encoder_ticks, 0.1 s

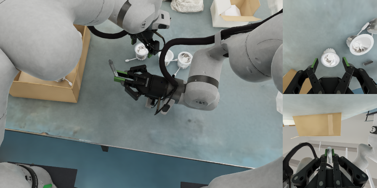R joints -10 25 25 -147 109 101 9, 380 61 157, 12 99 4, -99 12 0, 15. L joints -22 37 -7 -100 5 137 8, 584 -8 47, -1 -1 -100, -61 -80 1, 85. Camera 0 0 850, 42 -3 -91, 10 -99 8
1938,2328,2332,381,3289,3201,2148,15,1800,2467,1967,905,2110,3605,2139,85

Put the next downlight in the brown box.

1938,2328,2332,381,3289,3201,2148,0,1796,2473,1971,898,2116,3619,2138,85
